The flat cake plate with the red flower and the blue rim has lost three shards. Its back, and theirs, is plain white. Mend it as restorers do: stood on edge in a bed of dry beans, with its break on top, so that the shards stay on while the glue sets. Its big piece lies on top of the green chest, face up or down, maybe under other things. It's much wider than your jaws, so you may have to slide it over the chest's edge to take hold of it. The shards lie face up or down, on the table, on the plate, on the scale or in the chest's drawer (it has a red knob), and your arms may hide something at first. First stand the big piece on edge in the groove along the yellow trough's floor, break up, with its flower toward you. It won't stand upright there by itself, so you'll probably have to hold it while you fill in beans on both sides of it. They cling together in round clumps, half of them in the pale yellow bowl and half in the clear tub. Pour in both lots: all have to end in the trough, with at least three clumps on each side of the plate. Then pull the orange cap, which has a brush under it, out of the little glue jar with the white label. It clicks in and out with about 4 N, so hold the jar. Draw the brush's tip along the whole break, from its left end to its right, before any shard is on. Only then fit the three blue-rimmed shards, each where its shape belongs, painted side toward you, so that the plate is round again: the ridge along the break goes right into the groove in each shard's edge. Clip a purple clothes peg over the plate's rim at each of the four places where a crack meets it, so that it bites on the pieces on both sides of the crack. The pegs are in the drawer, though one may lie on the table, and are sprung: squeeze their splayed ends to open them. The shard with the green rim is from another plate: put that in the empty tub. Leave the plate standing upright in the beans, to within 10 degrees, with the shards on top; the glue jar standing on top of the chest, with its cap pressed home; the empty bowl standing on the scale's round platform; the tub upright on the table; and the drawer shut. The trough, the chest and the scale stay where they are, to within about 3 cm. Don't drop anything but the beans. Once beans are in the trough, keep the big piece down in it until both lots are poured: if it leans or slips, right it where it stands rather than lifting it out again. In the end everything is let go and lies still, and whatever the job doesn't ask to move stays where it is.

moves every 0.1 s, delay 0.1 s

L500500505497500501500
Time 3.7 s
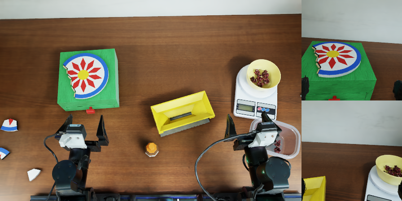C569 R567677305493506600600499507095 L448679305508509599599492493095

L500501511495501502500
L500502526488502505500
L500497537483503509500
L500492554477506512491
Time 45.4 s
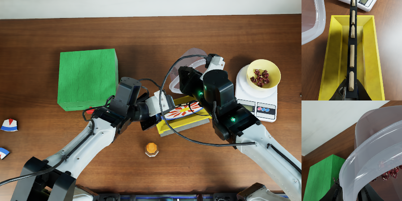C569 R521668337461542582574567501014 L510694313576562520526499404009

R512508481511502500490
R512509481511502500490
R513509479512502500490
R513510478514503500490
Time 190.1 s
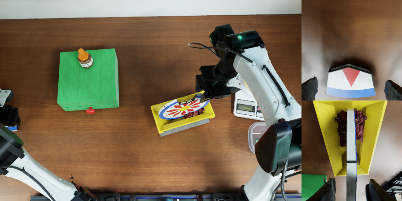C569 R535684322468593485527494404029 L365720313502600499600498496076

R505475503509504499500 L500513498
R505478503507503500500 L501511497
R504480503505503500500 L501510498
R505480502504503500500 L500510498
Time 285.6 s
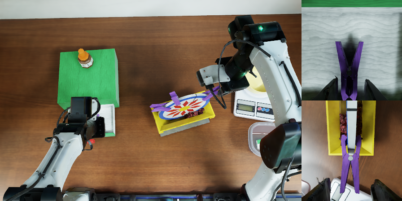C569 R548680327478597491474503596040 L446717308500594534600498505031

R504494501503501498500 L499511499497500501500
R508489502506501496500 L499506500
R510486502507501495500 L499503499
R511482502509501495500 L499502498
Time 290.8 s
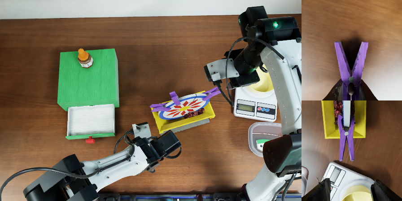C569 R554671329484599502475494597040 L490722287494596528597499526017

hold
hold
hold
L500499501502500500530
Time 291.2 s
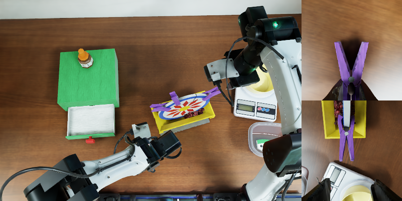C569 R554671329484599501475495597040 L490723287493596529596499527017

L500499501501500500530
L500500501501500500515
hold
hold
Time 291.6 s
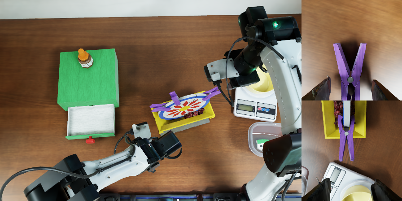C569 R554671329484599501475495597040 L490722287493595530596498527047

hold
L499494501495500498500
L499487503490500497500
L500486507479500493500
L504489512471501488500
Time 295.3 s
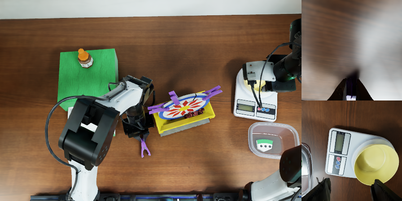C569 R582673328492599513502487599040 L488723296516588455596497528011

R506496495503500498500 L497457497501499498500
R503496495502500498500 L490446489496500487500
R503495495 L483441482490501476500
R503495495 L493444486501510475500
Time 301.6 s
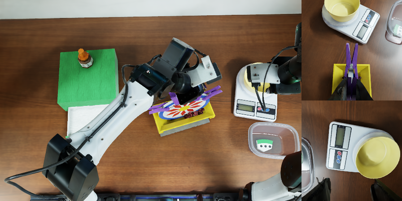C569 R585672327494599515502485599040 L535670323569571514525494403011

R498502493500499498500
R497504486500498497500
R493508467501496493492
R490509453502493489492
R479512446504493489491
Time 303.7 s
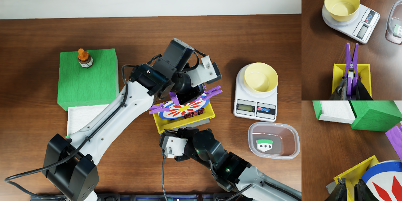C569 R506696298431545557532449579005 L535670323569571514525494403011

R497507520498533527500
R501508519496529525500
R503509516495525522500
R504508512495519516500
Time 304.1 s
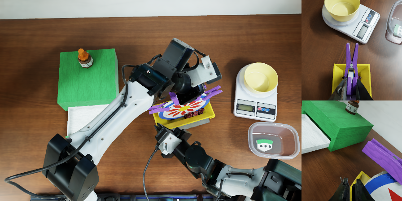C569 R501694303438520576566462564002 L535670323569571514525494403011

R503507508496513512500
R501503506497509508500
R500503503498505504500
R498501502498503503500
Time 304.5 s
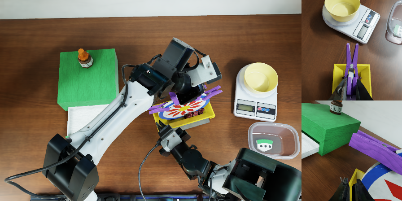C569 R502696305446516583577471556002 L535670323569571514525494403011

R497500501499502502500
R496500501
R496500501
R496499502
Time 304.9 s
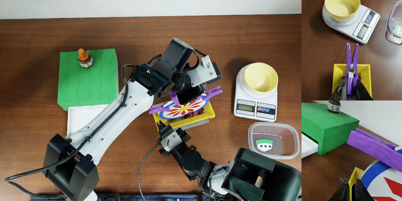C569 R503696305447516583579473555002 L535670323569571514525494403011

R497498501
R498498500
hold
hold
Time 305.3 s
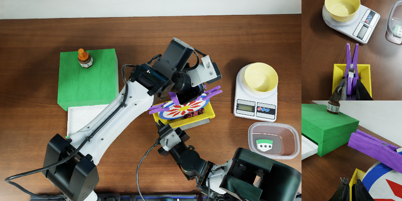C569 R502696305448516584579474555002 L535670323569571514525494403011

hold
R498499504500501501500
R495498507501503501500
R493498511501504501500
R493498512502505501500
R494498513502506501500
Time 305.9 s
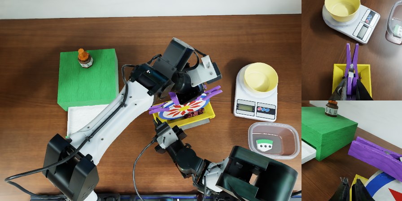C569 R499695308449514585581474553002 L535670323569571514525494403011

R494499514502507501500
R496497511502506502500
R497496508502504502500
R500495504502503502500
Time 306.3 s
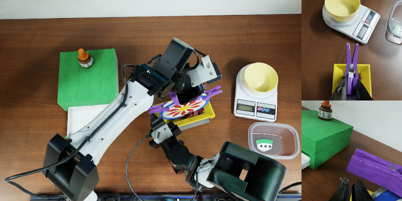C569 R497694312454511588585475547002 L535670323569571514525494403011

R501495502501502502500
R501495501501501502500
R501493501502501503500
R500491501502501504500
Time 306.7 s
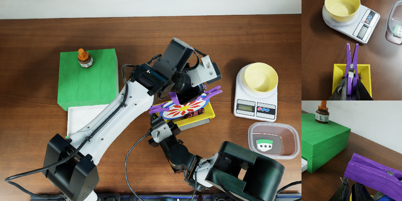C569 R497693312455509589586476545002 L535670323569571514525494403011

R501492501502501504500
R501492501502501503500
R501493501502500503500
R501493501502500503500
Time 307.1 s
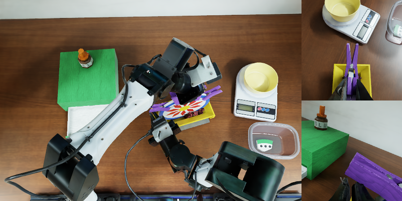C569 R497690312456505590587479544002 L535670323569571514525494403011

R501493501502500503500
R501494501502500503500
R501494501502501503500
R501498501
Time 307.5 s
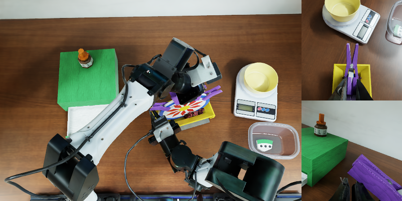C569 R497687313456501590588481544002 L535670323569571514525494403011

hold
hold
hold
hold
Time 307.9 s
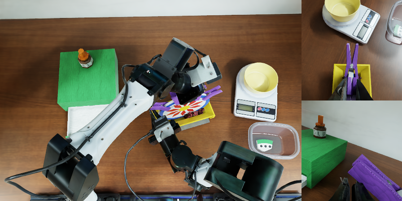C569 R497687313456500590588482543002 L535670323569571514525494403011

R500505500499500497500
R500510500497499495500
R500516499496499492500 L500500500500500500528
R500518499495498491500 L500500500500500500528
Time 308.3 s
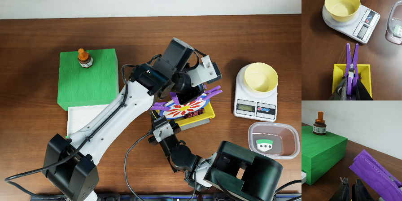C569 R497689313456503590588480543002 L535670323569571514525494403018

R503516494495496492500 L500500500500500500514
R506512489496494494500
R513507481496491496500
R519506475495489496500
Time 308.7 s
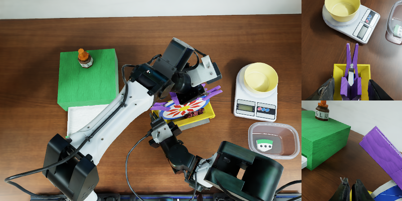C569 R498695311455511589585475546002 L535670323569571514525494403039

R533501480487492496500 L499493500502499499500
R544499486478496496500 L498487500503498498500
R556482489481501506500 L496472500504498497500
R558472488487504515500 L494456500505497497500
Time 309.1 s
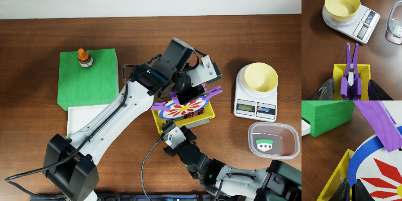C569 R511698306454533582579473555002 L535670323569571514526494404039

R561478484491505516500 L481445497505497497500
R562482483493506515500 L469441494505498496500
R551484484495505514500 L451455487504495498500
R540488486496502512500 L443469481504493498500
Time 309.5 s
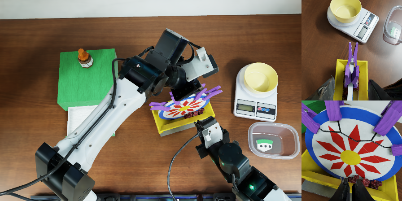C569 R538687302462534586590491544002 L526656322568571517531493405039

R523494488497499509500 L440497472500486501495
R510492491499496507500 L440524466495480505495
R499492493500494505500 L440541467493474507493
R496493495501495503500 L438545473493469507500
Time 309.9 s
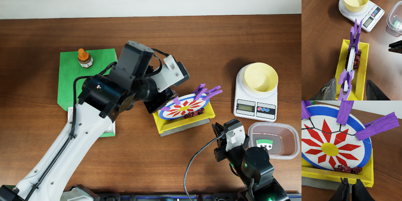C569 R546687300463536586592498540002 L510656313565572525543493410033

R495492496502495502500 L436545475494466507494
R497493497502497501500 L436544476495465507500
R498494498502497501500 L436547476495466507495
R499494498 L437549477496466506500
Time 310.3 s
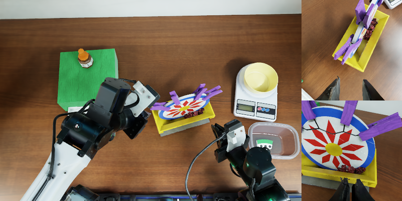C569 R545687299460535585590500543002 L491670303549578538569491428026

R499496499 L439553478496467506495
R499497499 L440555478496467506500
L441556478496468506494
L442557477496469506500
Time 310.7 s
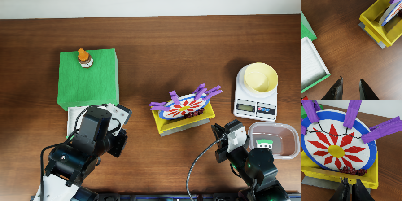C569 R544686299458533584590500545002 L472685295532583547589491455019

L443557476496470506492
L443558475495471506494
L446556475495473505500
L449555474494475505500
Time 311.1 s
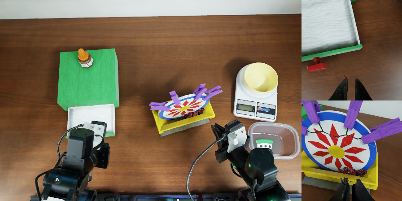C569 R544685299458533584589500545002 L452704287509586551600494492010

L468538482496486504500
L487522490497496503500
L497517501499502503500
L498521507499502502500
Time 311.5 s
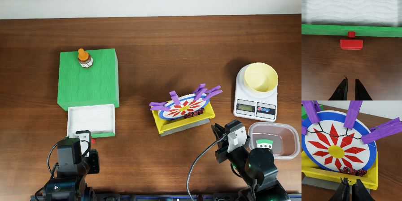C569 R544685299458533584589500545002 L444711284500587549600496507010

L498527507497502502500
L499529504496502502500
L499524498496502502500
L500518493496501502500
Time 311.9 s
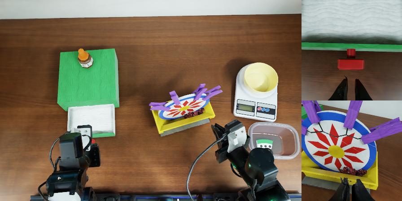C569 R544685299458533584589500545002 L443715289500586550600496506010

L500513493497501502500
L499511494
L499511494
L499510494
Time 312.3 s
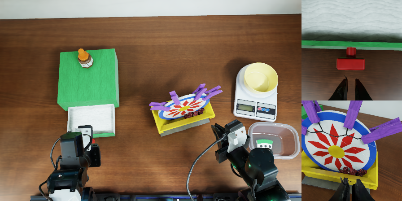C569 R544685299458533584589500545002 L443717289500587549600496506010

L499508495
L499504497
L499502499
hold
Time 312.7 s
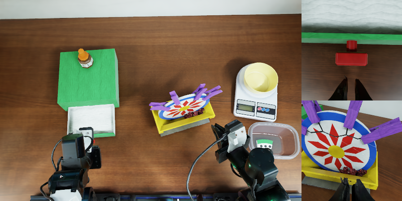C569 R544685299458533584589500545002 L443719287500588547600497506010

hold
hold
hold
L500500505
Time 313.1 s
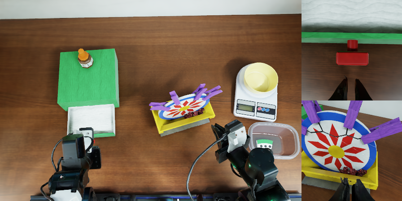C569 R544685299458533584589500545002 L443719287499588547600498506010

L500500510
L499501518
L499499524499501499500
L498496535
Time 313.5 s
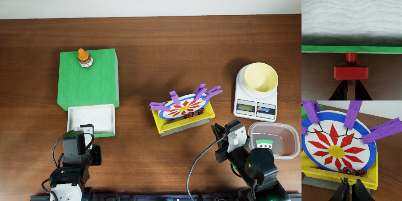C569 R544685299458533584589500545002 L443721291499588547600498505010

L497489546
L497487542503500499500
L498487540503500499500
L498487541504500499500
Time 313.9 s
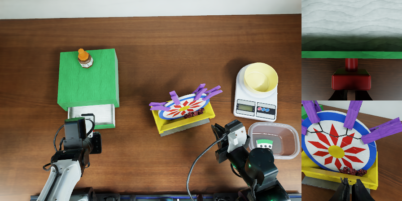C569 R544685299458533584589500545002 L442722300500590544600498505010

L498487543504500500500
L499487535504500500500
L499488531505500499500
L498488529505499499500
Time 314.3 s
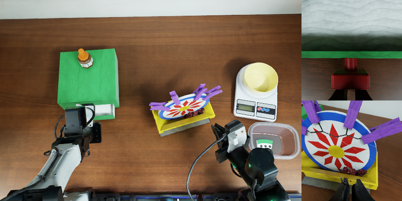C569 R544685299458533584589500545002 L442722308500590543600498505010

L498488529504499499500
L499488527504499499500
L499488526504499499500
L499489525504499499500
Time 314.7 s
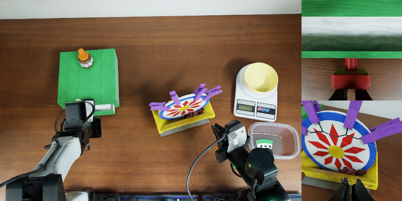C569 R544685299458533584589500545002 L441722312500590543600498505010

L499488525505499499500
L499489525505499499500
L499489523504499499500
L499489520504499499500
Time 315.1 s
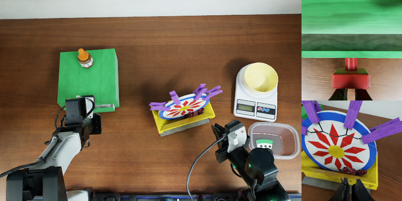C569 R544685299458533584589500545002 L441722315500590544600498505010

L499489517504499499500
L500489516504499499500
L500489516504499499500
L500489516504499499500
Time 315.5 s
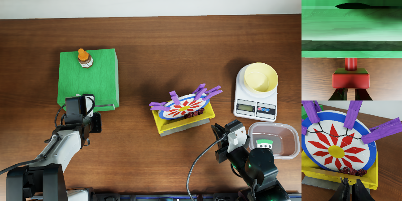C569 R544685299458533584589500545002 L441721316500590544600498505010

L500492512503500499500
L500496506
L500497505
L500497504
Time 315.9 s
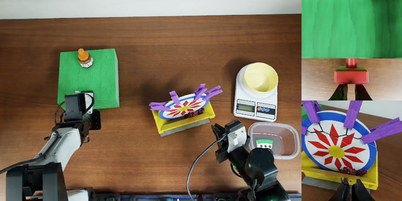C569 R544685299458533584589500545002 L441720319500589545600498505010

L500497504
R500500500500500500540 L500493500502499500506
R500500500500500500540 L500490496502499500506
R500500500500500500536 L501482485502500500524
R500500500500500500519 L501477477501500500521
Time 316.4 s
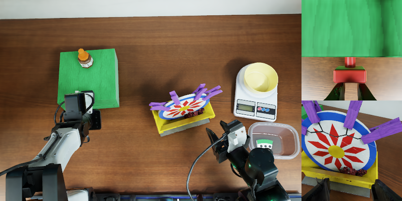C569 R544685299458533584589500545046 L441718318500589546600498505022

R500500500500500500509 L501480475500500500509
L501489475499500500523
L501495475498499500523
L501498476497499500510
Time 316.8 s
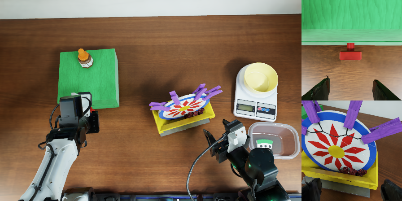C569 R544685299458533584589500545060 L442709314500587549600498504054

L501502477496499500500
L501505478496500499500
L501505479496500500500
L501506479496500500500
